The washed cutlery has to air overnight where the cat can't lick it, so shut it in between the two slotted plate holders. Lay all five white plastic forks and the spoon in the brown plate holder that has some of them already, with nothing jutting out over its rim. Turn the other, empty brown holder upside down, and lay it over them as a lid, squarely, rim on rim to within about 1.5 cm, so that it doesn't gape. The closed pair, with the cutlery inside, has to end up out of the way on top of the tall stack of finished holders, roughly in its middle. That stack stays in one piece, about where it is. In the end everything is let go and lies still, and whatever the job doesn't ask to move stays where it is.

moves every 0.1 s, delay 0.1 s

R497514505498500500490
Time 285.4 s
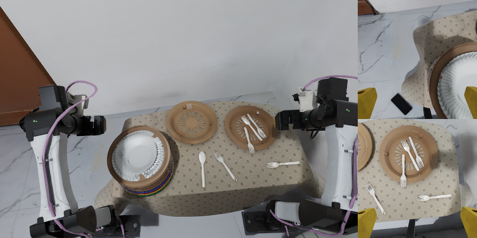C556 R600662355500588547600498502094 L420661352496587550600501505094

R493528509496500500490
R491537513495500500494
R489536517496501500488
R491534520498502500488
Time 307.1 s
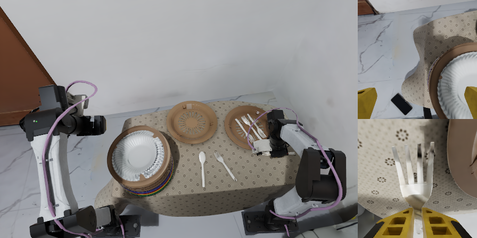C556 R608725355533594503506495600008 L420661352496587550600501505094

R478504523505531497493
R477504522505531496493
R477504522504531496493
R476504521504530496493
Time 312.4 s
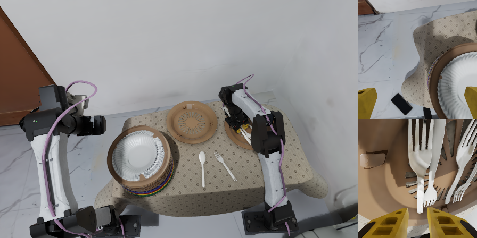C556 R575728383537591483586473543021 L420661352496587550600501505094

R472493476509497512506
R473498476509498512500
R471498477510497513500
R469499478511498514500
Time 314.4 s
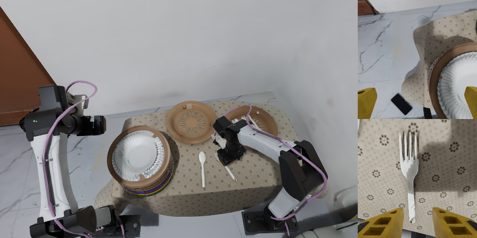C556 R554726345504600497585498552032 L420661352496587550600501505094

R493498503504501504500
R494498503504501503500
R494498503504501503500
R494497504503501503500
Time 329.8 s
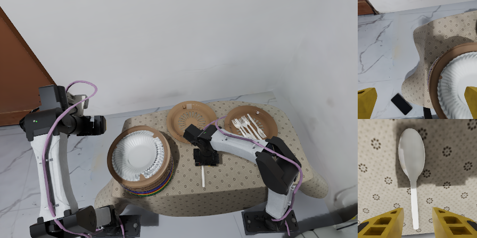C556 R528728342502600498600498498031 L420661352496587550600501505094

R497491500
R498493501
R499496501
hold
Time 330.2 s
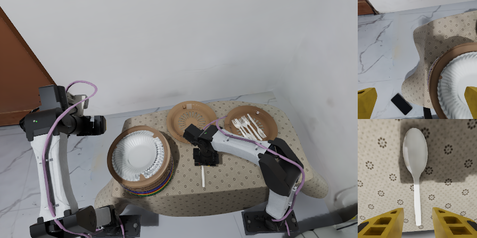C556 R527726341500600500600500497031 L420661352496587550600501505094

hold
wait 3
R499510501
R499518502
R499518502
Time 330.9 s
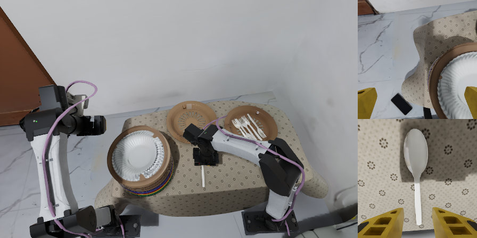C556 R527726342500600500600500497031 L420661352496587550600501505094

R501524501
R503528500
R504531499498499498500
R504528499498499498500
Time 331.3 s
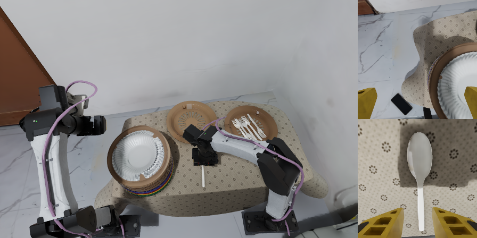C556 R526729342499600501600501497031 L420661352496587550600501505094

R503525500
R503523500
R504522499
R505523498498500497500
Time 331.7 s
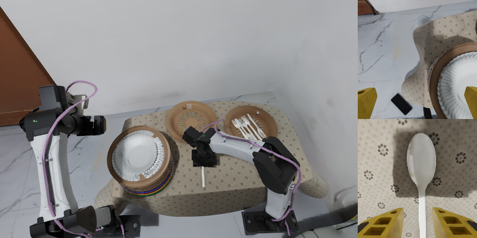C556 R525732343498600502600502497031 L420661352496587550600501505094

R506523497497500497500
R506521497498500497500
R507519497498499497500
R506516497498499498500
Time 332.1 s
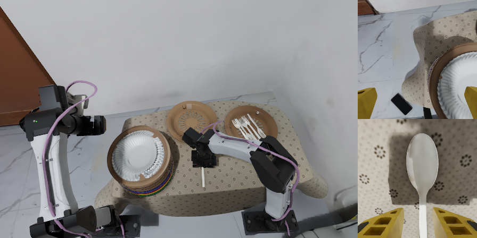C556 R525735343498600501600502497031 L420661352496587550600501505094

R506515497498500498500
R507515497497500497500
R507515496497500497500
R506512497498500497500
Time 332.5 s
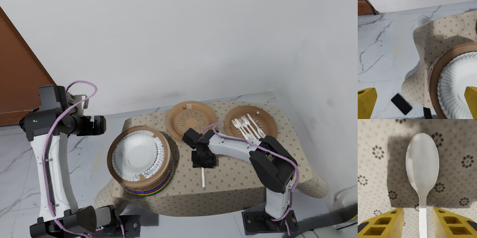C556 R525736343499600501600501497031 L420661352496587550600501505094

R504507498
R501502500
R502502500
R502502500
R502502500
R502502500
R502502500
R502502500
R502502500
R502502500
R502502499
R501502499499500500469
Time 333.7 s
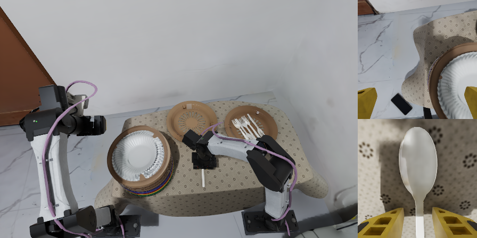C556 R526738342500600500600500498031 L420661352496587550600501505094

R501502499499500500469
R501502499499500499487
R501502498499500499493
R501502498499500499493
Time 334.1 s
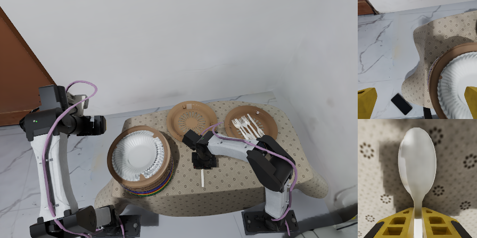C556 R526738342500600500600500498008 L420661352496587550600501505094

R501502499499500500493
R501490499
R501478499
R500465499
R500453500
R496456503
R495463504503500504493
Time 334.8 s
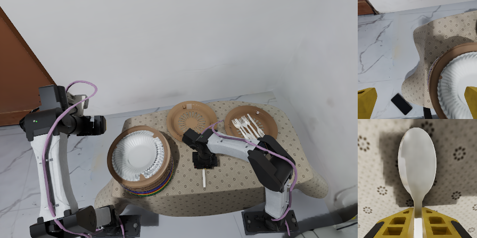C556 R527734341503600497600497498008 L420661352496587550600501505094

R497471503503500504493
R496475503503500504493
R494476505504500505493
R493478506505500505493
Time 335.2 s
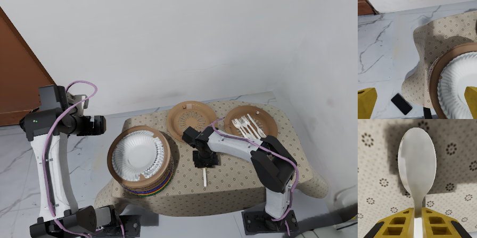C556 R528731341504600496600496499008 L420661352496587550600501505094

R495485504503500504493
R498494502
hold
R500503499
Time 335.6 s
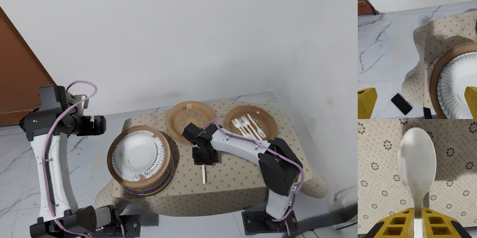C556 R526725342500600500600500499008 L420661352496587550600501505094

R499503500
R499503500
R500503500
R500502500
R500502501
R500502501
R500502501
R499502500
R499502500
R512502509500498499493
R524502517500496499493
R534502524501494499493
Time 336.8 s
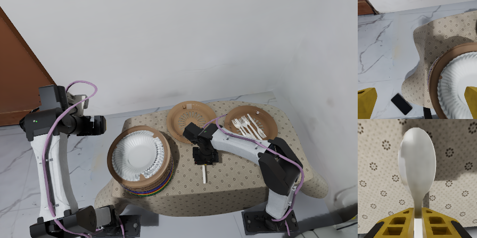C556 R527726343500600499600500499008 L420661352496587550600501505094

R538502525501492499493
R539502522500490499493
R538500521500489499493
R538500521500489499493
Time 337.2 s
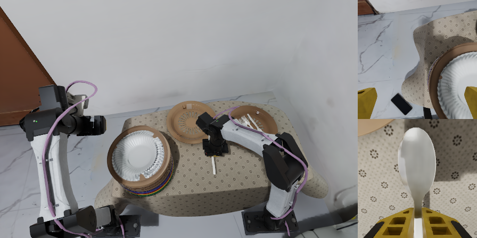C556 R539726353500600499600500502008 L420661352496587550600501505094

R537499521500488499493
R536499522501488499493
R535499523501488499493
R535499524500488499493
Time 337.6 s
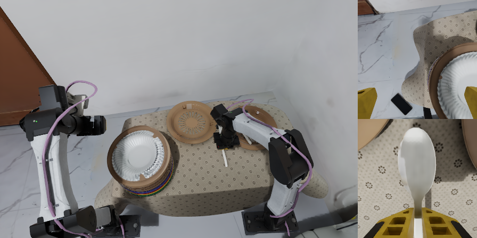C556 R551726361499600500600501509008 L420661352496587550600501505094

R535499525500488499493
R535499524500488499493
R535499523500488499493
R535499522499488499493
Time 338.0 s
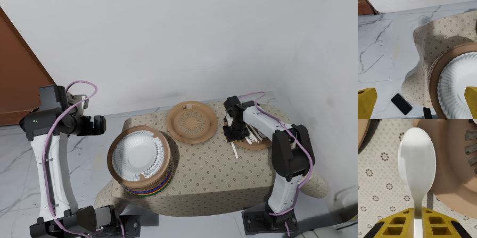C556 R562726371499600501599501516008 L420661352496587550600501505094

R535499522499489498493
R536500522499489498493
R535500521498489499493
R536499521498489499493
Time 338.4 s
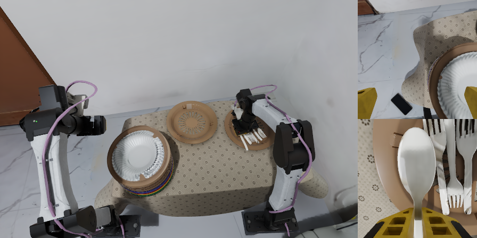C556 R574726381499600502597500524008 L420661352496587550600501505094

R536499521498489499493
R535499519498489499493
R534500519498489499493
R534501519497489499493
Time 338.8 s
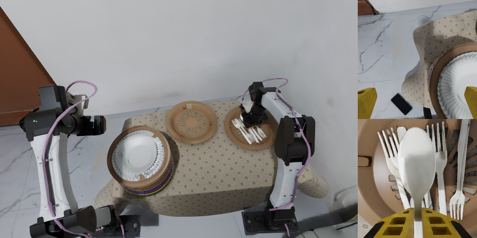C556 R586726390499600503595500531008 L420661352496587550600501505094

R533502517497489499493
R522502509497491499493
R517507504496492499493
R512511502496494500493
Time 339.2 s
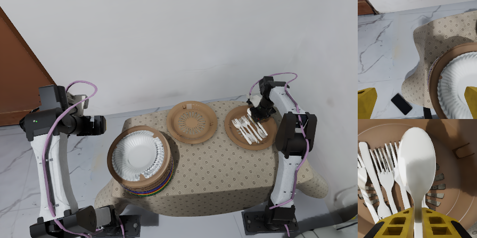C556 R597726398500600503593498537008 L420661352496587550600501505094

R512513505497495500493
R509512503497496500493
R507511501498498500493
R503510499
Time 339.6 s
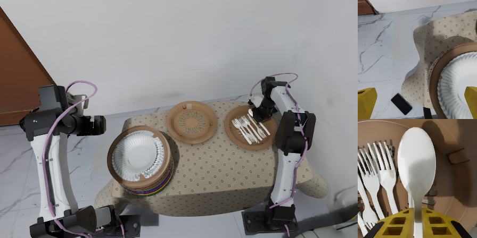C556 R599729400500600501591499542008 L420661352496587550600501505094

R500510499
R499513498
R499516497
R498518495
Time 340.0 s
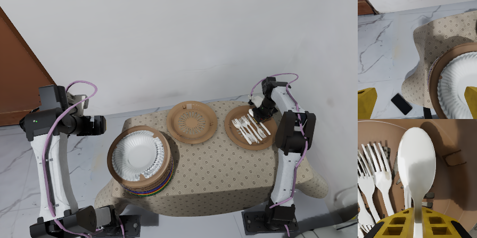C556 R600731400500600502591499542008 L420661352496587550600501505094

R498517495
R498514495
R499510496
R499508496
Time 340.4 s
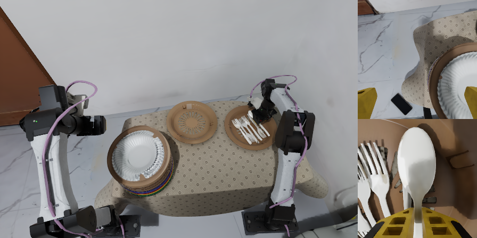C556 R600733400500600501591499542008 L420661352496587550600501505094

R499508495
R498508495
R498508495
R498508495
R499505497
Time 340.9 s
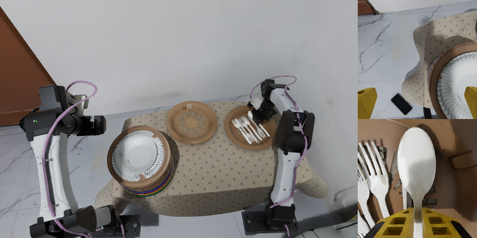C556 R600734400500600501591499542008 L420661352496587550600501505094

R499502498
hold
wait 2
R500499500500500500515
R500499500500500500515
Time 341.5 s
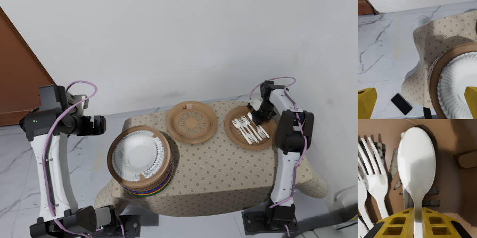C556 R600736399500600499591500542008 L420661352496587550600501505094

R500499500500500500512
hold
hold
hold
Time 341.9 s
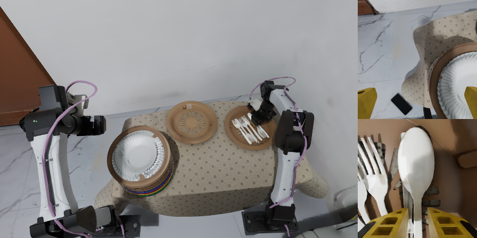C556 R600736399500600499591500542021 L420661352496587550600501505094

R499480499
R498461497
R492459489505495495500
R486461482510491491500
R479471471514487487500
R474477476518484485500
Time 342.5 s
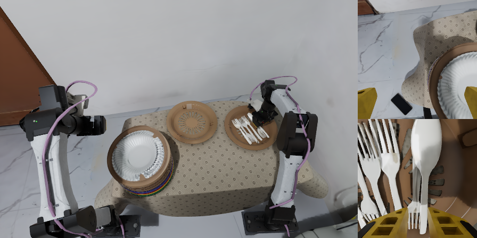C556 R599729392505600499589496546021 L420661352496587550600501505094

R476484482522483484500
R479486487523484484500
R480486488524485484500
R480484490525485484500
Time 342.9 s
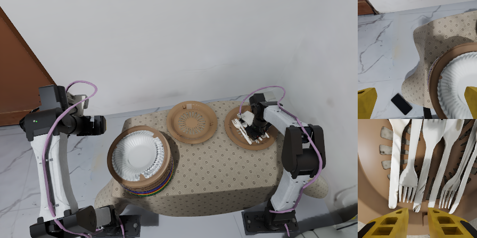C556 R590728378516598513577479560021 L420661352496587550600501505094

R478484489525485484500
R478483489524485484500
R486483499520490489500
R488483500519492490500
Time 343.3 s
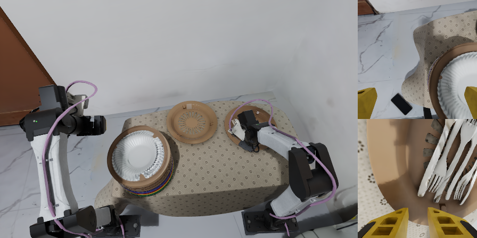C556 R583728368525592530562461568021 L420661352496587550600501505094

R490484500518493491500
R489487494516493491500
R490486498513495494500
R492487502514495494500
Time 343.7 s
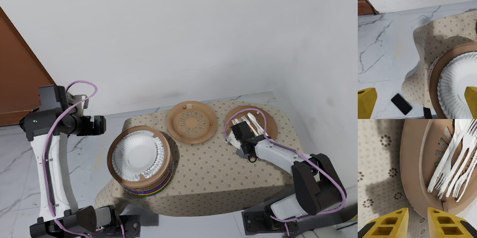C556 R579728363529585545548447569021 L420661352496587550600501505094

R494488502515495494500
R493491499514494493500
R493489502513495494500
R494487506512497496500
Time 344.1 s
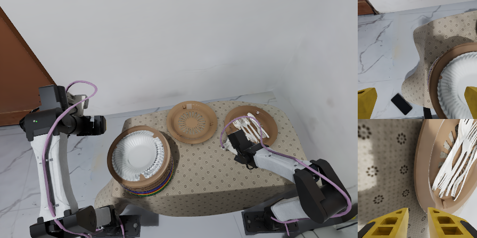C556 R577728360531579553539439568021 L420661352496587550600501505094

R496489508514495495509
R498492508515493494509
R498495508516492493505
R497491511514494495500
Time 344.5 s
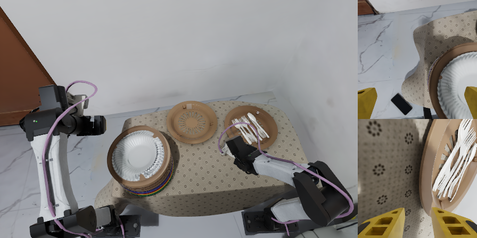C556 R577730359532573560531432567029 L420661352496587550600501505094

R495486514513496498500
R494483515511498500500
R495486511509499501500
R497489508507500501500
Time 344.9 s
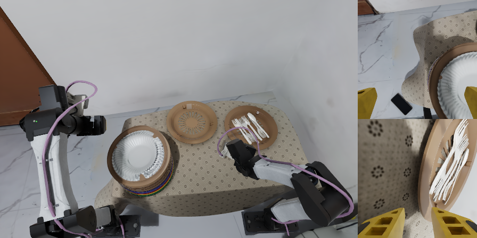C556 R577730360532568566525427564029 L420661352496587550600501505094

R497490506506500501500
R498491505505501501500
R498493503504501501500
R499496502
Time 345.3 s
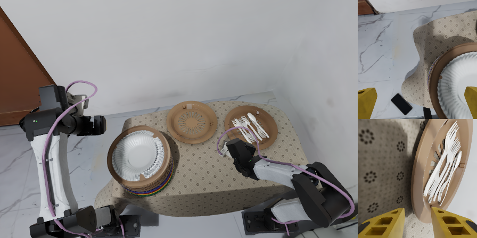C556 R576728362531566569525424561029 L420661352496587550600501505094

hold
hold
hold
hold
R501508502
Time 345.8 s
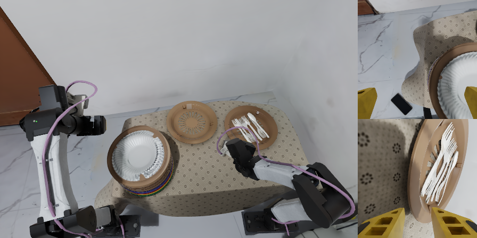C556 R576727362531564570525424559029 L420661352496587550600501505094

R502515504
R502516504
R504516506
R505511510
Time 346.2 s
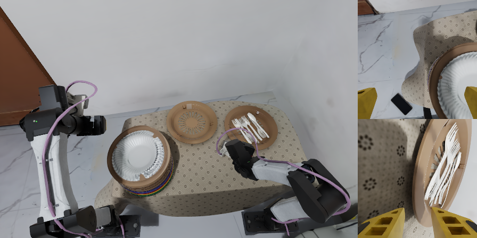C556 R576730363531564570526423559029 L420661352496587550600501505094

R504508509
R504507509
R502506509498497500500
R503506510498498500500
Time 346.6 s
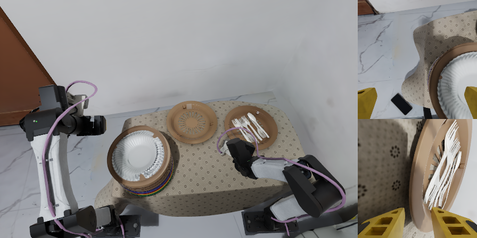C556 R577731365532563571527423557029 L420661352496587550600501505094

R503506510498497500500
R502505511498497500500
R501503513498497500500
R500503511
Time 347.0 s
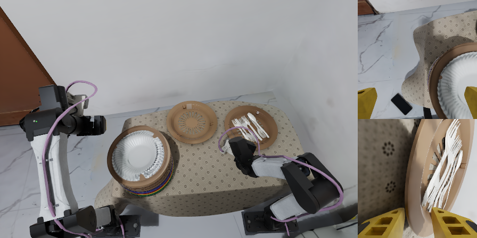C556 R579732367532564570526423558029 L420661352496587550600501505094

R498502510
R497501508
R497501507
R498501507
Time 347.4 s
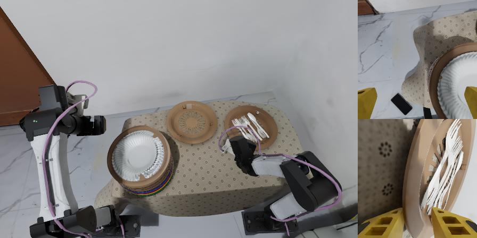C556 R579733368532564570525423559029 L420661352496587550600501505094

R498501507
R498501505
R498501503
hold
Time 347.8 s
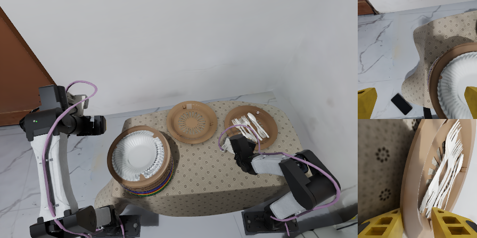C556 R579733369531565570525424560029 L420661352496587550600501505094

hold
hold
hold
R501500499500501500471
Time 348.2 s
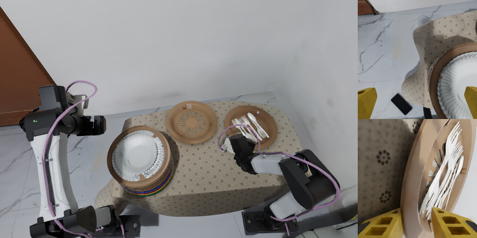C556 R578733369530565570525424560029 L420661352496587550600501505094

R501500500500501500471
R501500500501501500488
R501504496498500500490
R501506494497500500491
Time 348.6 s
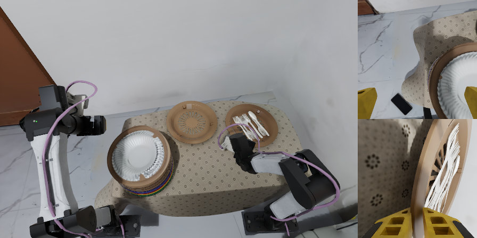C556 R578731371531563571525422557010 L420661352496587550600501505094

R501506494497500500491
R501501493503500497491
R501496493509500494491
R502491493515500491491
